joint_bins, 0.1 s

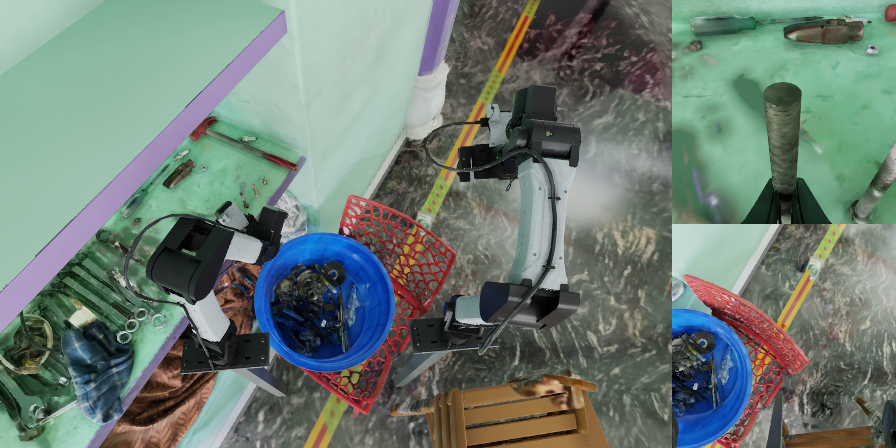R joints -14 76 98 -84 -7 -11, 269 -326 306, 48 0 -88, -2 -100 -2, 98. L joints -27 99 31 11 -66 -55, 327 288 50, 61 71 -34, 76 -65 1, 9. Camera -194 15 946, 49 -3 -87, -8 -100 -1

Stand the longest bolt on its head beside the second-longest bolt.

128 128 128 128 128 128 255 128 128 128 128 128 128 0
